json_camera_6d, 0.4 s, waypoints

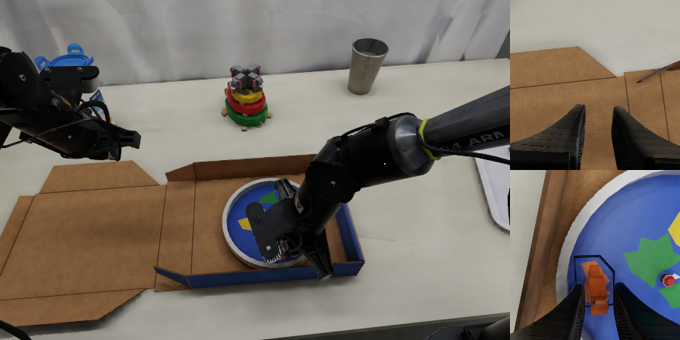R 59 124 541, -16 59 80, -35 -79 51, 21. L -243 -30 519, 4 26 97, 100 5 -6, 20. Camera 548, -2 -63 -78
{"right": {"position": [0.059, 0.124, 0.541], "rotation": [-0.924, 0.194, -0.328, -0.346, -0.788, 0.510], "gripper": 0.021}, "left": {"position": [-0.243, -0.030, 0.519], "rotation": [0.062, -0.966, 0.253, 0.997, 0.049, -0.055], "gripper": 0.020}}

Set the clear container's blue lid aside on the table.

{"right": {"position": [0.080, 0.082, 0.512], "rotation": [-0.966, 0.063, -0.251, -0.193, -0.823, 0.534], "gripper": 0.021}, "left": {"position": [-0.273, -0.084, 0.535], "rotation": [-0.094, -0.966, 0.240, 0.995, -0.081, 0.065], "gripper": 0.041}}
